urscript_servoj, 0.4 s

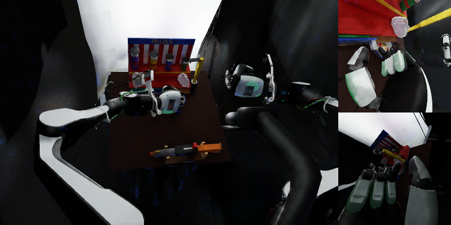R joints -43 -44 80 -58 71 -96, 508 -266 201, 64 7 -76, 10 -100 -1, 29, tips 45 99 69, 47 46 73, 21 76 6, 35 73 -11, 48 72 -25. L joints 30 -82 84 78 -33 65, 523 -7 46, 50 -4 -86, -9 -100 0, 27, tips 31 -97 73, 31 -43 75, 20 -73 13, 36 -71 1, 49 -73 -16. Camera -34 159 800, 52 -20 -83, -16 -98 13
servoj([-0.7532, -0.7612, 1.4005, -1.0184, 1.2469, -1.6769]) # right
rq_move(177) # right
set_thumb([0.045, 0.099, 0.069]) # right
set_index([0.047, 0.046, 0.073]) # right
set_middle([0.021, 0.076, 0.006]) # right
set_ring([0.035, 0.073, -0.011]) # right
set_little([0.048, 0.072, -0.025]) # right
servoj([0.5313, -1.4284, 1.4669, 1.3630, -0.5726, 1.1277]) # left
rq_move(185) # left
set_thumb([0.031, -0.097, 0.073]) # left
set_index([0.031, -0.043, 0.075]) # left
set_middle([0.020, -0.073, 0.013]) # left
set_ring([0.036, -0.071, 0.001]) # left
set_little([0.049, -0.073, -0.016]) # left

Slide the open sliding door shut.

rq_move(159) # right
set_thumb([0.045, 0.098, 0.068]) # right
set_index([0.047, 0.046, 0.072]) # right
servoj([0.4859, -1.5611, 1.5168, 1.4095, -0.4854, 1.0723]) # left
rq_move(169) # left
set_index([0.031, -0.044, 0.075]) # left
